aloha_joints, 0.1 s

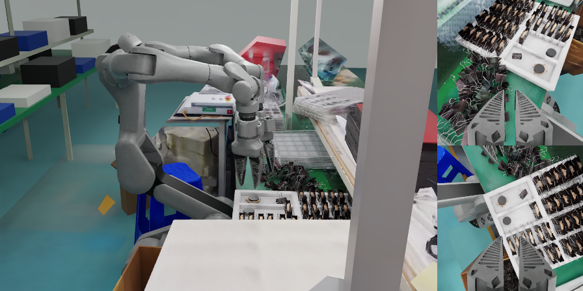R joints 42 -66 -134 -105 36 -50 62, 489 -347 163, 4 8 -100, 93 -37 0, 43. L joints -4 27 95 -88 -96 62 8, 554 -50 91, 21 -32 -93, -85 -53 -1, 27. Camera 527 -1768 816, -9 93 -34, 99 10 0
[-0.072, 0.463, 1.657, -1.530, -1.671, 1.082, 0.136, 0.23, 0.725, -1.155, -2.332, -1.837, 0.630, -0.873, 1.086, 0.36]

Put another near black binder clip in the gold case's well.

[-0.059, 0.549, 1.650, -1.610, -1.717, 1.078, 0.204, 0.24, 0.725, -1.155, -2.332, -1.837, 0.630, -0.873, 1.086, 0.36]
